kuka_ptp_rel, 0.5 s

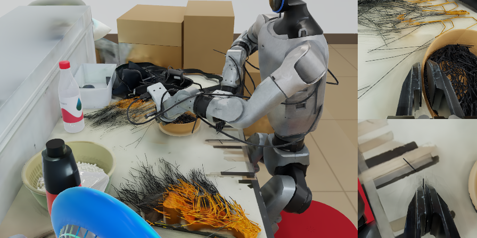R joints -11 -57 46 -46 44 51 -7, 153 -67 20, 30 50 -81, 86 -51 0, 1. L joints -57 9 -45 31 -30 39 -26, 334 -114 40, 24 -75 -62, -90 -41 15, 6. Camera 367 914 612, -8 -87 -49, -100 9 0

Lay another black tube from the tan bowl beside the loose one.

R: PTP_REL {A1 0.14, A2 0.33, A3 0.88, A4 1.23, A5 -1.42, A6 -1.19, A7 0.55}
R: GRIP(14.0)
L: GRIP(4.3)
